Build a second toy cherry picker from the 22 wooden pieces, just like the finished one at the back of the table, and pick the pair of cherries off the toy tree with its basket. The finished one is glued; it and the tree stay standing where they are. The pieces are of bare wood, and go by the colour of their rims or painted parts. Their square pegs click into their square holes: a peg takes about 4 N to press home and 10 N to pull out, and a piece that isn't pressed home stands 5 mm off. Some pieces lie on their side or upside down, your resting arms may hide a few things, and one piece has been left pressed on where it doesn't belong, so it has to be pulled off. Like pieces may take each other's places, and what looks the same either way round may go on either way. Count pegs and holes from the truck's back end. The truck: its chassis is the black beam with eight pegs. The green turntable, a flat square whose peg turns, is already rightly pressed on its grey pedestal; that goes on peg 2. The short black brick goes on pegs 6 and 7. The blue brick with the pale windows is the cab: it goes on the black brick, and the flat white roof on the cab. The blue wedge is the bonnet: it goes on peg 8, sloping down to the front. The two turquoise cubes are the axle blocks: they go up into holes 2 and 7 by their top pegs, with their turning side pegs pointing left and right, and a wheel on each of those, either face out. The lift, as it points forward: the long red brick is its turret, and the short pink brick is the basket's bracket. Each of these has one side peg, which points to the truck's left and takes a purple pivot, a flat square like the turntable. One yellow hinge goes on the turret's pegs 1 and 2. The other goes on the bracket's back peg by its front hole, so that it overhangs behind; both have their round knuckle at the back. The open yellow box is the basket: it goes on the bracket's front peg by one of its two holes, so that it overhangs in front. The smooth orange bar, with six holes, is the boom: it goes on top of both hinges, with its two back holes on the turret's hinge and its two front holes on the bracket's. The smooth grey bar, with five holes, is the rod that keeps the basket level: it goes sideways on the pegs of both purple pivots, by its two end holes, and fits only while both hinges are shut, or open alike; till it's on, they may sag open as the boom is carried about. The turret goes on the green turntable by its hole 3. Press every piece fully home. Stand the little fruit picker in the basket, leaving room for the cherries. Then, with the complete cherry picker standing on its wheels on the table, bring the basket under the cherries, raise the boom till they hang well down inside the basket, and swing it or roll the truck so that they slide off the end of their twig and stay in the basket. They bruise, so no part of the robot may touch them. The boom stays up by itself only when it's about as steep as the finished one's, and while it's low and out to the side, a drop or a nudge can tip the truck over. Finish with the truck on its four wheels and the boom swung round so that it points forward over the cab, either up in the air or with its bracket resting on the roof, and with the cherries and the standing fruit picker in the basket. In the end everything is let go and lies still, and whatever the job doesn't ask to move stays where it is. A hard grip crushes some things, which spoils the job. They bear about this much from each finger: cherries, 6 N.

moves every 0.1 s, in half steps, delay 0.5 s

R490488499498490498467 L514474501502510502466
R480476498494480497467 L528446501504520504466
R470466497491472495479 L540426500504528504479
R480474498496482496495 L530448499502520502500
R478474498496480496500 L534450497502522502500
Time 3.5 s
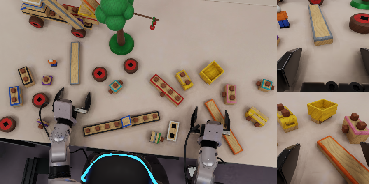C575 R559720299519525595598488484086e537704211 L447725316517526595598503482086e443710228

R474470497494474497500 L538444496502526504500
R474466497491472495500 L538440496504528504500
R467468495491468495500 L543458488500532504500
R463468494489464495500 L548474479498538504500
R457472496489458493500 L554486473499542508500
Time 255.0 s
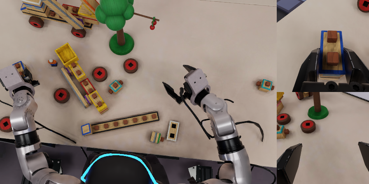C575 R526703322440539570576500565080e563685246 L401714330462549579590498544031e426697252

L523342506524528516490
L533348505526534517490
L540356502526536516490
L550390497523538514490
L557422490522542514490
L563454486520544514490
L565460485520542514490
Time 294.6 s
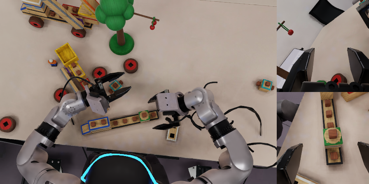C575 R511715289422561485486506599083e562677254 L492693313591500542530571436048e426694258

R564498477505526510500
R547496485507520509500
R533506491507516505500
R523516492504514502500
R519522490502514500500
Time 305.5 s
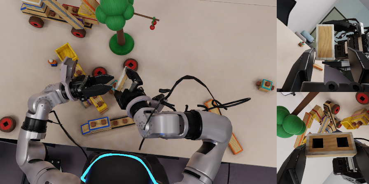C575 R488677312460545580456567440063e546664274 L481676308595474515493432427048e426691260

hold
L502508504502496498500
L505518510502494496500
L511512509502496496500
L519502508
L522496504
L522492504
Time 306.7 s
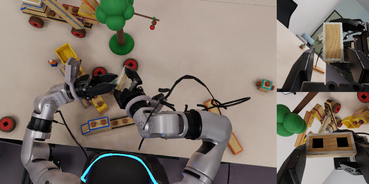C575 R488677312460544580455567441063e546663274 L485678310594472517494433426048e428694261

L512492499
L510492499
L508494497502502498460
L506494497502502498460
L504498500500500500465
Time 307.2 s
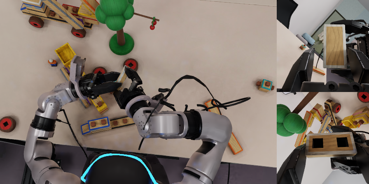C575 R488677312460544580455567441063e546663274 L488677311594472517494433426048e430694262

L502500502500498502469
L502500502500498500469
L502500502500500500469
hold
hold
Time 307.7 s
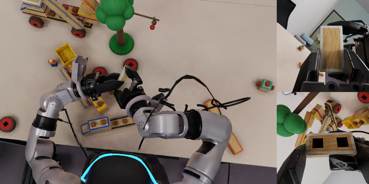C575 R488677312460544580455567441063e546663274 L489676310594471516492433426031e430694263

hold
hold
hold
hold
hold
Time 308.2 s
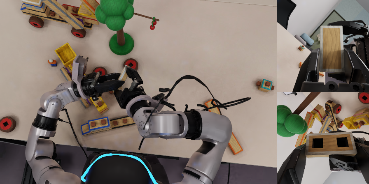C575 R488677312461544581455567441063e546663274 L489676311594471516492433426031e431694263

hold
R498502498498498502518
R498500498498498502518
R500500498500498500516
R511502507504504496500 L500498496
R511502507504504496500 L500498496
R509502505 L500498496
R506504501
R499494494
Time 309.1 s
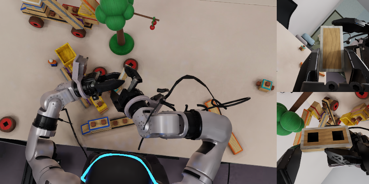C575 R487676311457545579455565439080e546664274 L489676311594472517493433426031e431694263

R495486486
R485472469
R480460460e488436501
R485476467494498501500e494446499 L479522496515496505490
R492494483492500503500 L461548494527490511490
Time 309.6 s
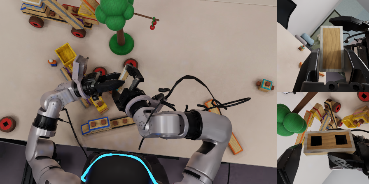C575 R488676313460542581454568442080e545662274 L489676311594471517493433426031e430694263

R499510494492500501500 L461542496525490510490
R498504496 L463538492529490513490
L459540488534490517490
R498502496 L456544482537488526490
L460538480537488530490
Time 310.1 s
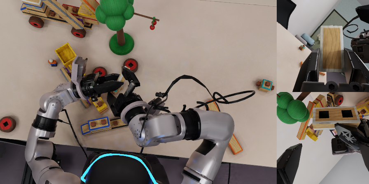C575 R486669307460542581455568442080e544655274 L486679310595472517495437422031e429694261

L465530475535488533490
L469526473535490533490
L475518470532492537490
L479514470530494539490
L483510470526494540490
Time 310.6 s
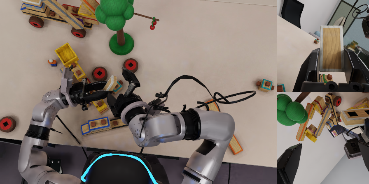C575 R485670307459543580455567441080e544654274 L477689306597483519510456411031e425695253

L485508469526496540490
L487506469524496542490
L487504471524496542490
L489500469520498542490
L491498469520500542490
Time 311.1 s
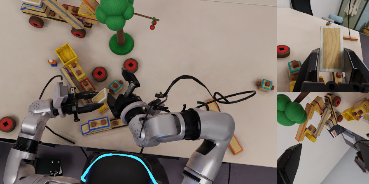C575 R485670307459543580455567441080e544654274 L472695299597507523523480405031e418690244

L493496469517502545490
L493496471516502543490
L494494482511500529490
L495502490510498519490
L494512497506498516490
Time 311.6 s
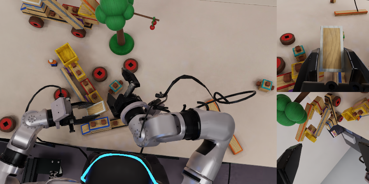C575 R485670307459543580455567441080e544654274 L469697291591534525526502404031e413681237

L493518495504498516490
L491518495503498514490
L493518495503498512490
L493518495503498512490
L494518497503498512490
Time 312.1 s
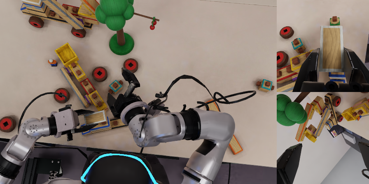C575 R485670307459543580455567441080e544654274 L469697286582550526522514404031e411674234

L492512499501498508490
L492508503
L494506503
L494506503
L494506503
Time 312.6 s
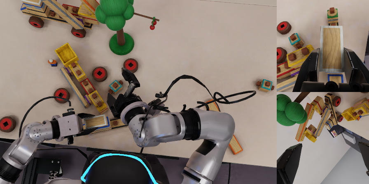C575 R485670307459543580455567441080e544654274 L469700284578557527520518404031e411673232

L494506503
L494504503
L496502500
hold
hold
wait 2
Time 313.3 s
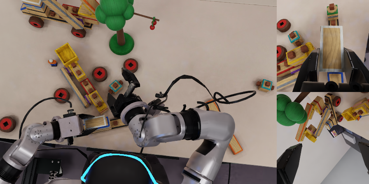C575 R485670307459543580455567441080e544654274 L468701284577558528520519404031e411673232

L502504496502500502490
L503508492
L507510487504500502490
L505506491
L503508494
L502512496
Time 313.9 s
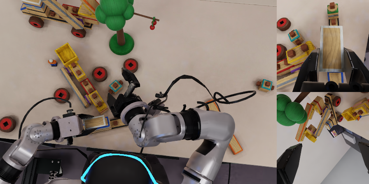C575 R485670307459543580455567441080e544654274 L468701284576558528521519404031e411673232

L502512496
L502508498e498492500
L502504498e498490500
L502504498
L502504498
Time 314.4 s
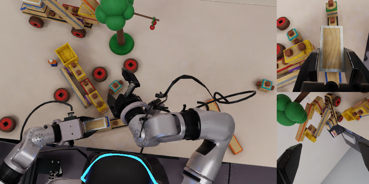C575 R485670307459543580455567441080e544654274 L469703282576559529521521404031e411674230

L502504498
L502504498
L504504498
L508504499
L508504499498498504490
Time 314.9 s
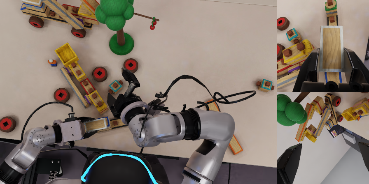C575 R485670307459543580455567441080e544654274 L469703282576558530520522405031e411673230

L506506501497498508490
L504508502494496519490e497464528
L502510504493494527490e498448540
L500508502492496521490
L496506504493496511490
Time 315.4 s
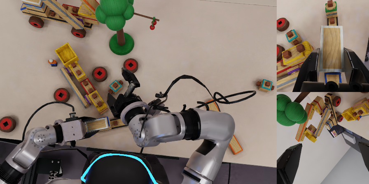C575 R485670307459543580455567441080e544654274 L470703283575558530521523405031e411672232

L496504504496496502490
L496506502
L496506500486498499490
L496508500474500497490
L498512500463500494490
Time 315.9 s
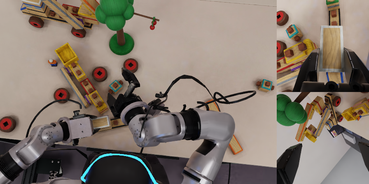C575 R485670307459543580455567441080e544654274 L470704284566569530520523405031e410665238

L500514498459500492490
L497518492469498495490e509476525
L496520484479496496490
L494518484488498499490
L495512488492498501490
